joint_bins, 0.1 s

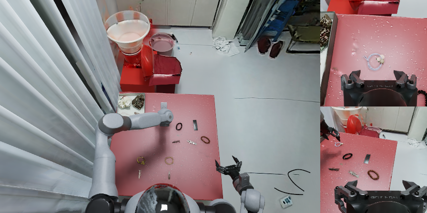R joints -121 72 72 135 19 -33 -37, 301 -349 203, 79 19 -59, 26 -97 3, 102. L joints 163 78 -88 -70 -150 5 -49, 628 19 63, 46 3 -89, 6 -100 0, 80. Camera 33 3 1357, 46 3 -89, 5 -100 -1

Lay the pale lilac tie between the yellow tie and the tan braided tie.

128 128 128 128 128 128 128 255 130 130 128 134 129 130 131 201
